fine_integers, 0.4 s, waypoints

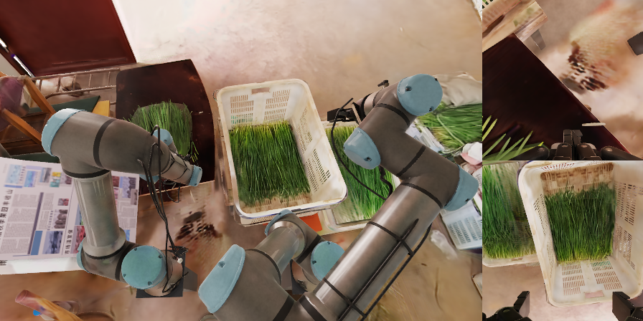R 377 -326 606, 47 3 -88, -1 100 3, 88. L 452 279 89, 0 0 -100, -84 54 0, 4. Camera -97 8 1248, 47 -3 -88, -2 -100 2
37712,-32553,60633,-39,26482,453,8753,45236,27918,8864,15016,-27576,-3,364

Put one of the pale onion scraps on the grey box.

37713,-32555,60637,-39,26482,453,8760,47407,40708,13374,11972,-29047,21,19
